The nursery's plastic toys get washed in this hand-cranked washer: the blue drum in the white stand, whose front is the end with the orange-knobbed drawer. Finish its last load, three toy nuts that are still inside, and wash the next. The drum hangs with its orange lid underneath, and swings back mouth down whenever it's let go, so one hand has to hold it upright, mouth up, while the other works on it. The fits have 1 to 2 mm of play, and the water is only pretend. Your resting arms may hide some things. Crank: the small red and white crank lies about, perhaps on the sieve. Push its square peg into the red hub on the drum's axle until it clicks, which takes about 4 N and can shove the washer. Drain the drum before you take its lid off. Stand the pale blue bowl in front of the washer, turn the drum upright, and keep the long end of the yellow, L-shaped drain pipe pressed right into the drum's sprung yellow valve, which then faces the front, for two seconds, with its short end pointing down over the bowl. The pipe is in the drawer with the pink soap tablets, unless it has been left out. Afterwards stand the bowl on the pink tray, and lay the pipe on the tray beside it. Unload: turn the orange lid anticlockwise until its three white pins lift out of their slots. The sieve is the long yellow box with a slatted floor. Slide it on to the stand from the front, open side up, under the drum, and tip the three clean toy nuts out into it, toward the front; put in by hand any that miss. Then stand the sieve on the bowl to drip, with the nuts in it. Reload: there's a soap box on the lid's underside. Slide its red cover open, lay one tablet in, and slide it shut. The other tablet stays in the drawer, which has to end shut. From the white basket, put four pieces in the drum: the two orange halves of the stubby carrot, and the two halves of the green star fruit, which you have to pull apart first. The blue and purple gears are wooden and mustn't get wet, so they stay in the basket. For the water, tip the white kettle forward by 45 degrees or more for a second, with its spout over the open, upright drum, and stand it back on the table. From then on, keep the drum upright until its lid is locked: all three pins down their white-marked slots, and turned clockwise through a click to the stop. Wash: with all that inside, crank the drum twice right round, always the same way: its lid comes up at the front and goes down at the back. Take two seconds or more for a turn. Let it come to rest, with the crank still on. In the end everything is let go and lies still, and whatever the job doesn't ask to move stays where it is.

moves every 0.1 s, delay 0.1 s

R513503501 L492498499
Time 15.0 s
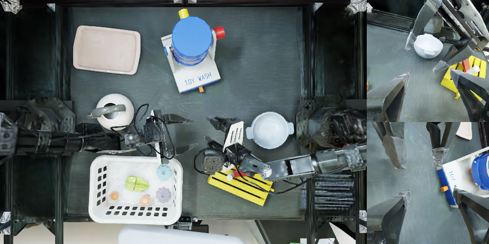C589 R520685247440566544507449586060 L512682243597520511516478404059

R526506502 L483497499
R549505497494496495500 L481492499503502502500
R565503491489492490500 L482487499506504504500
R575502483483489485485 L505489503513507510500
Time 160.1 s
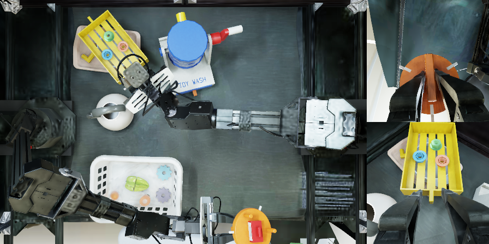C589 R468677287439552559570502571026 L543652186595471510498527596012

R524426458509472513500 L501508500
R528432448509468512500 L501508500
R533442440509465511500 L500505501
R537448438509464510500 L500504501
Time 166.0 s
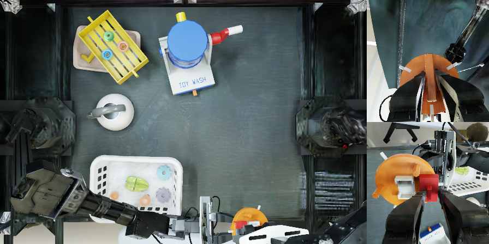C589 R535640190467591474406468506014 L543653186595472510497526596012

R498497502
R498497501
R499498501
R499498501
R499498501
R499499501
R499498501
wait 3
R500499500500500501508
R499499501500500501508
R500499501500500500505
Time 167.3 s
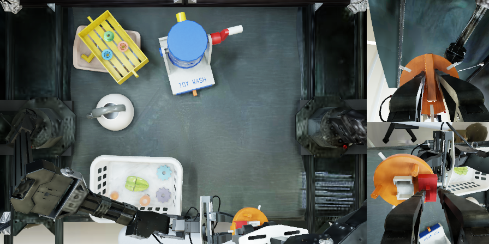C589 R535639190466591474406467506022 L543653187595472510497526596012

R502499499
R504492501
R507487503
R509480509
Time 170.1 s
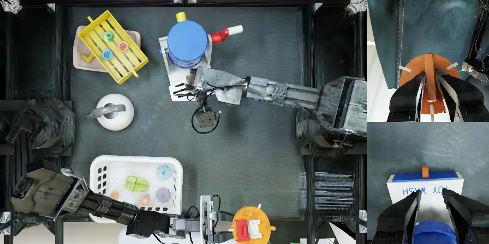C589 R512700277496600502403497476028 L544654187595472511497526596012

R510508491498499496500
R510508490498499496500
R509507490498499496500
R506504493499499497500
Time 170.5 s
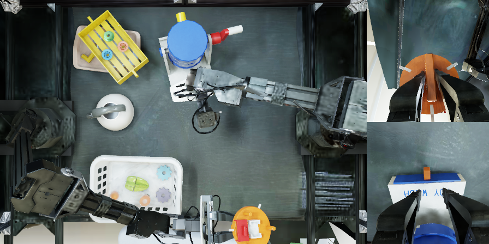C589 R513701276498600501403498476028 L544654187595472511497526596012

R504503494
R502502495
R500501497
R501501499
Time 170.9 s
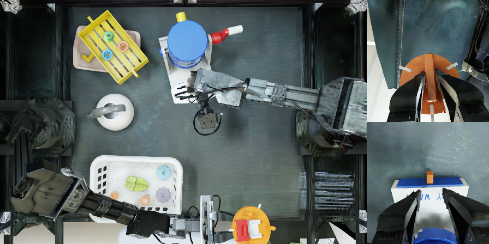C589 R514701275499600500403500475028 L544654187595472511497526596012

hold
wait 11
R500513500
R499526500
R499533500
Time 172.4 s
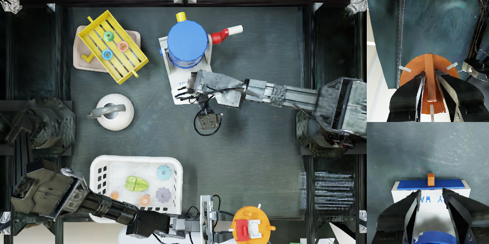C589 R514705275500600500403500475028 L544654187595472511497526596012

R500534500
R500525500
R500515499
R500507499
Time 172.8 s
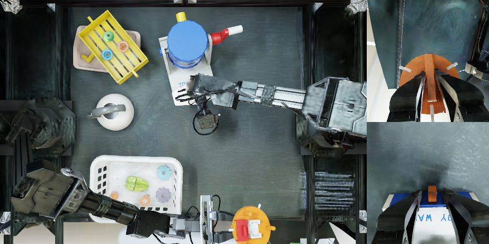C589 R514714275500600500403500475028 L544654187595472511497526596012

R499503500
hold
R500500500
hold
R500499500
R499498500500500500471
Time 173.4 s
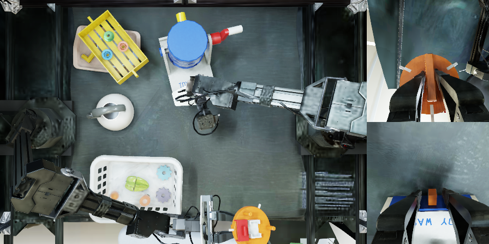C589 R514715275500600500403500475028 L544654187595472511497526596012

R499498500500500500471
R500499500500500500485
R500499500500500500489
R499499500500500500489
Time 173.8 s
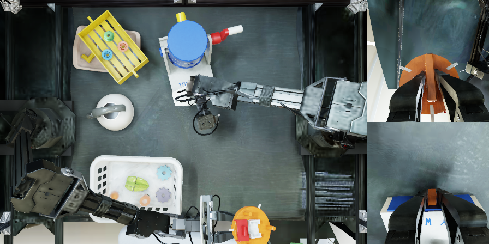C589 R514715275500600500403500475012 L544654187595472511497526596012

R499499500500500500489
hold
R498498500
R503499491
R504499480
R507499468
R509499460
R510499458
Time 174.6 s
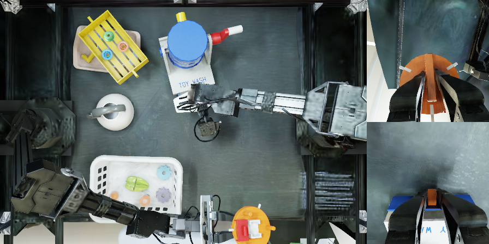C589 R516715267501600501403501476012 L544654187595472511497526596012

R510499457
R509499458
R509499458
R508499463
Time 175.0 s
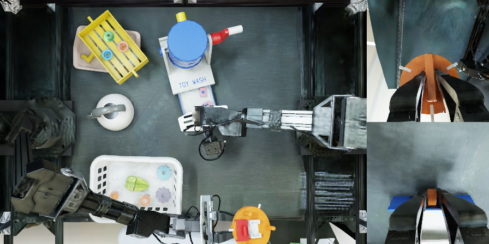C589 R520715253502600501403502476012 L544654187595472511497526596012

R506498468
R504499481
R502499490
R500499496
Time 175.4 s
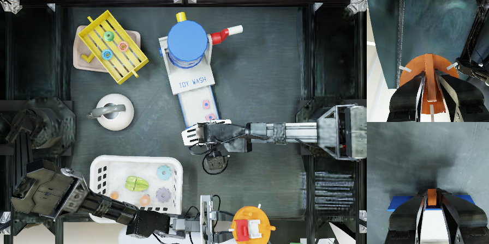C589 R522715245502600501403502476012 L544654187595472511497526596012

R500499498
R500499497500499502515
R500499497500499502515
R500499498499499501512
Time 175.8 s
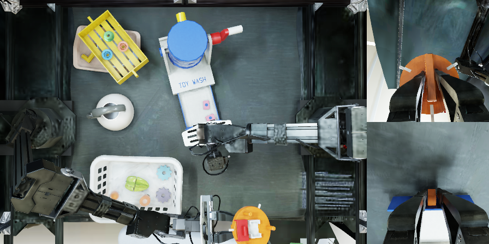C589 R522715244500600500403500475024 L544654187595472511497526596012

hold
R501499502
R500499502
R501500502
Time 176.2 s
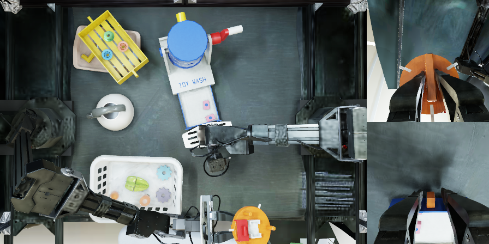C589 R522715244500600500403500474025 L544654187595472511497526596012

R501490503500501500506
R500477503501501500506
R497470512501501500506
R492468519
R488470536
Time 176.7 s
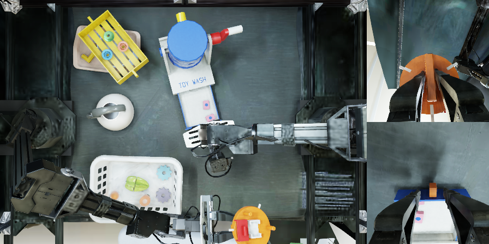C589 R522707246501600500403501474033 L544654187595472511497526596012

R486473547
R487479543
R490485532
R494494515
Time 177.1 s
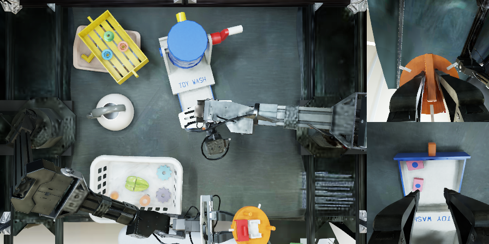C589 R519699261500600501403500476033 L544654187595472511497526596012

R495499505
R495500501
R496501500
R497502500
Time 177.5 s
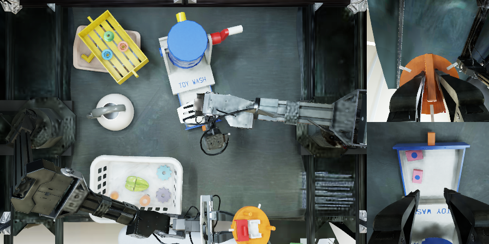C589 R518698262500600501403500476033 L544654187595472511497526596012

R497502500
R497503499
R498502500
hold
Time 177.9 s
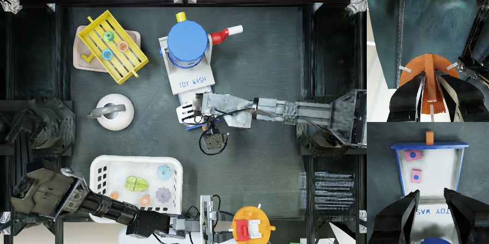C589 R517699262500600501403500475033 L544654187595472511497526596012

hold
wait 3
R504505503500503495500
R508509507501507491500
R512516510502510487493
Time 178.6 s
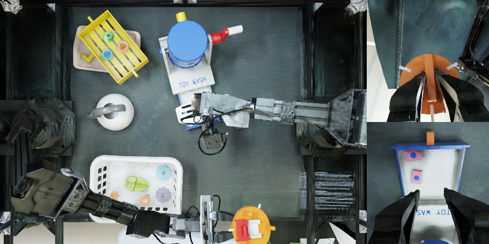C589 R518700262505600501403505478033 L544654187595472511497526596012

R514521512503511486493
R511520510502508491500
R506517507501504496500
R503510504
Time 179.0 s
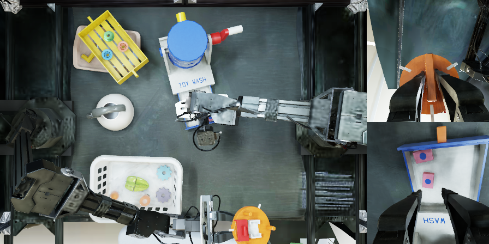C589 R521707265516599502402517486027 L544654187595472511497526596012

R504506503
R504503502
R504503501
R504502502
R505502502
R504502502
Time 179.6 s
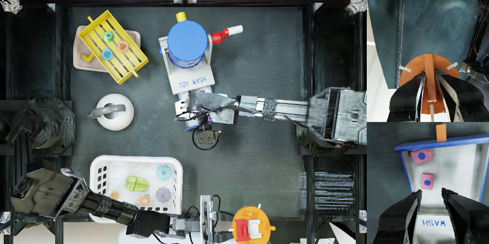C589 R521708266517599502402517487027 L544654187595472511497526596012

R502501501
hold
hold
hold
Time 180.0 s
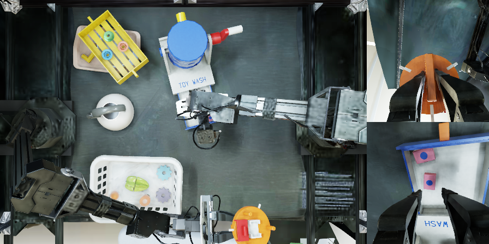C589 R522708266517598502402517488027 L544654187595472511497526596012

R501506500
R502514499
R502516499
R503517499
R502511500
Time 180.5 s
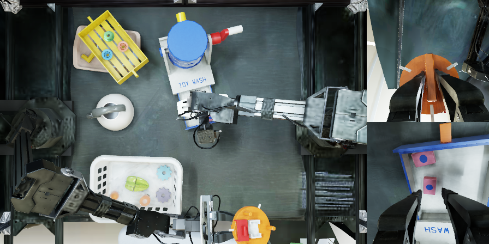C589 R523713266517599502402517488027 L544654187595472511497526596012

R502506500
R501503500
hold
hold
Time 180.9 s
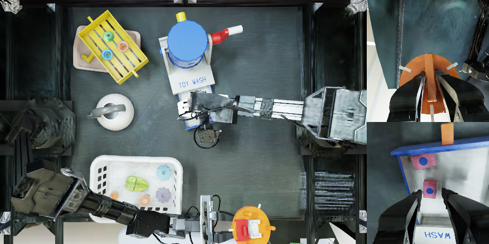C589 R523714266517599502402517488027 L544654187595472511497526596012

hold
R498502499500501505500
R496501499499502511500
R495500499499503514500
R494500499499503515500
R495499498499502510500
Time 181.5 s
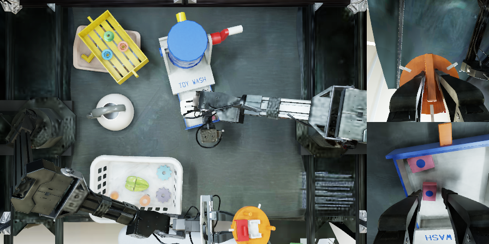C589 R522715266504600501401504491026 L544654187595472511497526596012

R497499498500501505500
R499498498
R499498498
R499498498500500501474
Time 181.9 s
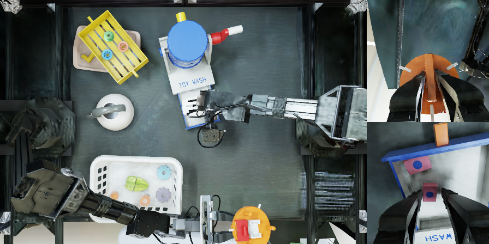C589 R522715266501600501400501492026 L544654187595472511497526596012

R499498499500500501474
R499498498500499500482
R499497499500499500482
R500498498499500500482
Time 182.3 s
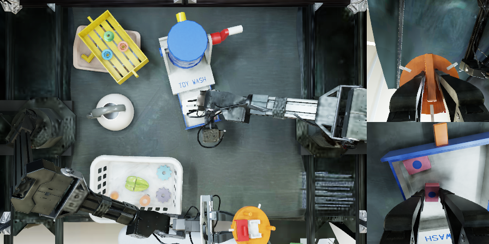C589 R522715266500600500400500492018 L544654187595472511497526596012

R499498499
R499498499
hold
R499498500
R499498501
R498499501
R498499501
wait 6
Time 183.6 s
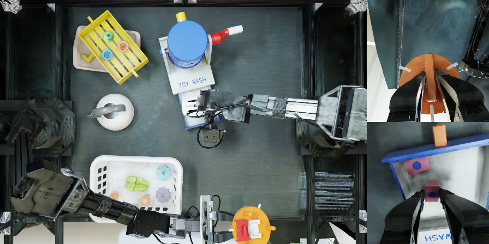C589 R521715265500600500400500492018 L544654187595472511497526596012

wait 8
R500491500
R500483500
R503465497500500502490
R506451493499500503490
R513438486496501505490
